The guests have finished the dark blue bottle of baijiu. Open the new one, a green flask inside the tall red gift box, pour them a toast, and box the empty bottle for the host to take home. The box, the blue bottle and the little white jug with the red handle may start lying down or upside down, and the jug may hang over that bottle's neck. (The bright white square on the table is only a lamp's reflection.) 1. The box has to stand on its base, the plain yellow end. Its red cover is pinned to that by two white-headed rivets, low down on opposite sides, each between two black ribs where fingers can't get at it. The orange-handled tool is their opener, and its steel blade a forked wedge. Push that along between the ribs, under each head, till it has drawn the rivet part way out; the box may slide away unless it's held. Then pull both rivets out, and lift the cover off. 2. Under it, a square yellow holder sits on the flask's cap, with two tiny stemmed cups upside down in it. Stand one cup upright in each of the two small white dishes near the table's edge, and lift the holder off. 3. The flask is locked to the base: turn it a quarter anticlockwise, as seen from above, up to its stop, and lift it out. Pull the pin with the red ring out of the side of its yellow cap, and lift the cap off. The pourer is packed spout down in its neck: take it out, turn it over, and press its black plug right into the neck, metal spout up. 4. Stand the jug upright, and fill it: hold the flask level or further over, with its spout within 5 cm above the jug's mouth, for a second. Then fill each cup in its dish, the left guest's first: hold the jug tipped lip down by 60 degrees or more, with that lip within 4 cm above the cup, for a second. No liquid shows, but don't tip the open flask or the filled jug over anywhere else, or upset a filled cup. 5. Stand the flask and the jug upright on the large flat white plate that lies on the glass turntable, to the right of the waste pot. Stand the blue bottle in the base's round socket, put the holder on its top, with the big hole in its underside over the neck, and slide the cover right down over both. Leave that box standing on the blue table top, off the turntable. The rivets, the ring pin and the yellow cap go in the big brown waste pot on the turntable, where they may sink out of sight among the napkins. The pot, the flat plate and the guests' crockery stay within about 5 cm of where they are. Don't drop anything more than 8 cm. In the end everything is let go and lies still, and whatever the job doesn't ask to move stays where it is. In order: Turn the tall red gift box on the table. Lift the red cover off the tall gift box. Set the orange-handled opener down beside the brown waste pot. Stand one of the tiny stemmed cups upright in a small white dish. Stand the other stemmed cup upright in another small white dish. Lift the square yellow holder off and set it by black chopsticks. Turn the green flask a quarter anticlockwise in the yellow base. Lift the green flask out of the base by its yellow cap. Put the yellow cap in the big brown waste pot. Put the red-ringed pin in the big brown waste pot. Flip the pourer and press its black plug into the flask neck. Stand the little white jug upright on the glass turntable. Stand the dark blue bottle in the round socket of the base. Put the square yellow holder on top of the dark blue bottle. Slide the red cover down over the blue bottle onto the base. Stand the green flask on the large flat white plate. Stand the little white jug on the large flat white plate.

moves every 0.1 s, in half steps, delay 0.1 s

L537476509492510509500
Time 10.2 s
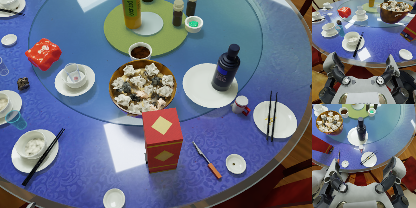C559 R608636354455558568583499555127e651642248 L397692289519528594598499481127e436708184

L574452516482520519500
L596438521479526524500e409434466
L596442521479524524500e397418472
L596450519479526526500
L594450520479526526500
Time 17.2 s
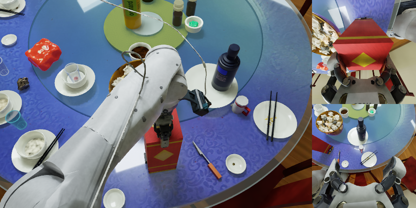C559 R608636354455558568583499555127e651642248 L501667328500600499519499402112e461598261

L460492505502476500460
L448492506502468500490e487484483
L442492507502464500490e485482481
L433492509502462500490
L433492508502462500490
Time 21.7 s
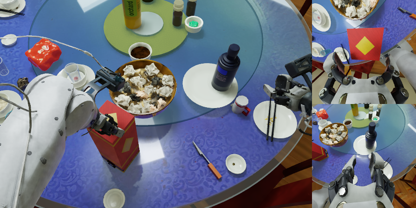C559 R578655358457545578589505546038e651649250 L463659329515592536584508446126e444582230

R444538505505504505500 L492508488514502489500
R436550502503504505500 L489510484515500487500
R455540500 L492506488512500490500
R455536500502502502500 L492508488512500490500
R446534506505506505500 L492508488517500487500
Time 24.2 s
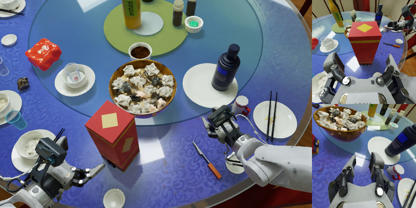C559 R541695352447534578578483561038e632627274 L453667315555521581583500444126e402613198

R511522451484488489500
R513532441478488488500
R512526447482490488500
R512526447482488488500
R512530439480486488500
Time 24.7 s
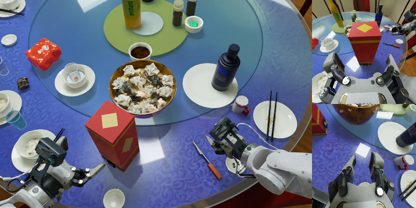C559 R544702338443552564569487571038e634622266 L453667315554521581583500444126e402613198

R512526447482488488500
R512528447482488488500
R512528447480488488500
R510528449482488488500
R505514473491494494500e506500491
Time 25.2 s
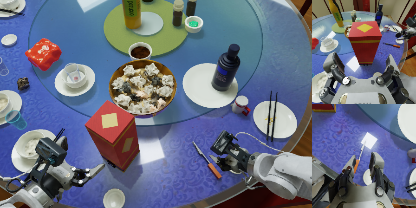C559 R547710325443567547559494580038e635618261 L453667315554521581583500444126e402613198

R507512475493494497500e507504493
R505514473491494496500
R505514474491494494500
R504512478493496495500
R503510482493496495500
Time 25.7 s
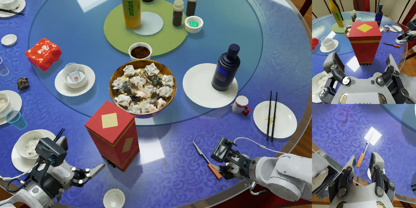C559 R548713319444573540555497583038e635617260 L453667315554521581583500444126e402613197

R503508484494496497500
R502506488496498497500
R502506488496498497500
R503506486494496497500
R502506488494496497500
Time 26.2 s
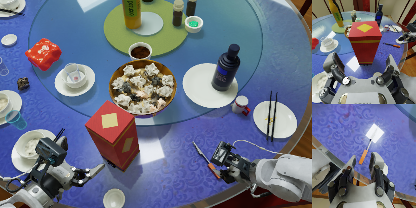C559 R549715316445576535553499585038e634616260 L453667315554521581583500444126e402613198

R503504494
hold
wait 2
L516510521512500492500
L533518541523500484500
L530516536518500483500
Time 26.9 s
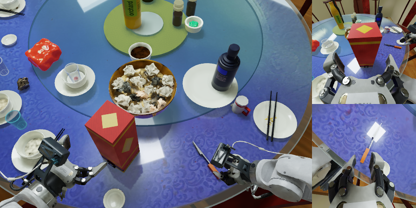C559 R549715314445577533552500585038e634615260 L457669318556512582583502444126e399626199

L520508532511500486500
L518504532512500490500
L512496531513496486500
L514494523508498491500
L511498518
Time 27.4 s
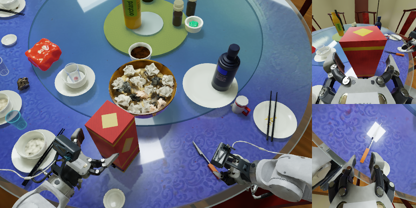C559 R549715314445577533552500585038e634615260 L462672325556501583583500444126e395664200

L509498518
L507498516
L506498513
L504500511
L504500511
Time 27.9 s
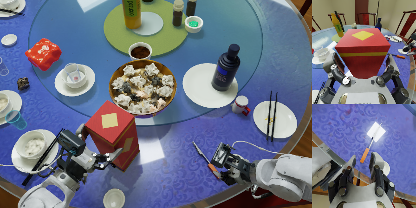C559 R549715314445577533552500585038e634615260 L464671329556500583583500444126e396671204

L506500511
L502500509
L499500504500500498460
L498500502500500498460
L500500502500500498460
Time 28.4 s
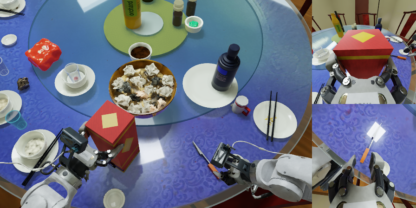C559 R549715314445577533552500585038e634615260 L465671330556500583583500444117e397673205

L500500502500500500460
L500500500500500500460
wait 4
R500520498502502502500
R502536498
R504544491
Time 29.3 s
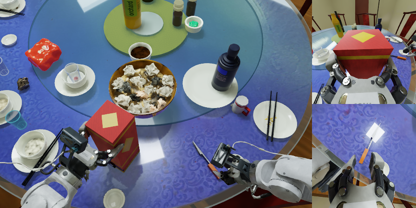C559 R549718315445576535553499585038e634617262 L465671330556500583583500444117e397673205

R501528494
R500522498
R500520500
R498520498
R498512500
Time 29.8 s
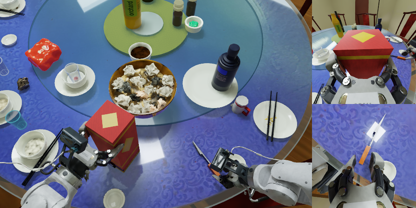C559 R550725314445576534553500585038e634620266 L465671330556500583583500444117e397673205

R498510500
R498512502
R498514500
R498514500
R498510500
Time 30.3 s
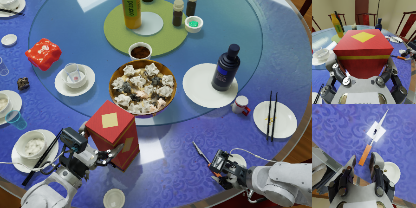C559 R550728314445576534553500585038e633621268 L465671330556500583583500444117e397673205

R498504502500502500462
R498502500500502500462
R499502496498500500475
R499502496498500500485
R499502496498500500485
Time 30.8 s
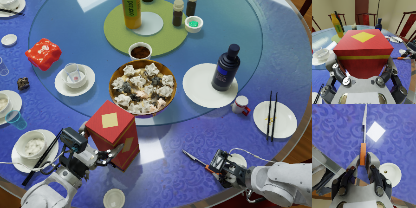C559 R550728315445576535553500584015e633622269 L465671330556500583583500444117e397673205

R498500498500500500485
hold
hold
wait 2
R491476502
R484452507
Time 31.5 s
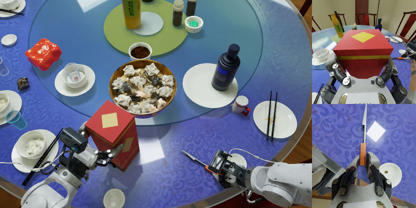C559 R549728313446577534554501584015e632621269 L465671330556500583583500444117e397673205

R459448510
R440460505
R429480490
R425492486502500502490
R430498484
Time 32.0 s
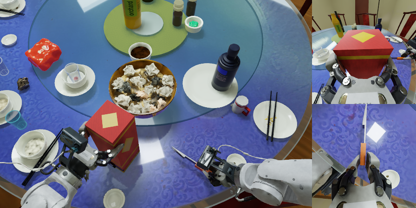C559 R536720313446576535555500583015e626619273 L465671330556500583583500444117e397673205

R430498482
R426498482504500503490
R430496482e455516544
R434496473
R432494471502502502490
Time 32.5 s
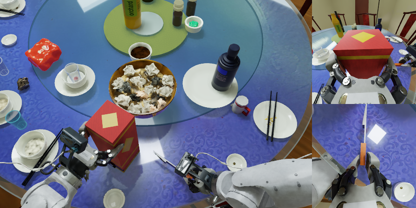C559 R520720308446576536556500583015e614622285 L465671330556500583583500444117e397673205

R434492471
R438492464501500504490
R440492462
R446492461503500505490
R464492475
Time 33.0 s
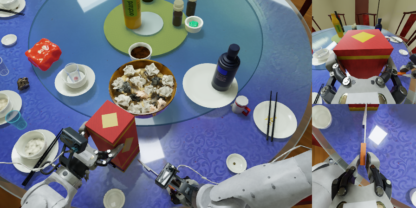C559 R506719299445574539558500582015e602625292 L465671330556500583583500444117e397673205

R472494478e462496509
R473494483502502502490e456488506
R472492485
R476492489
R479494492502502502490
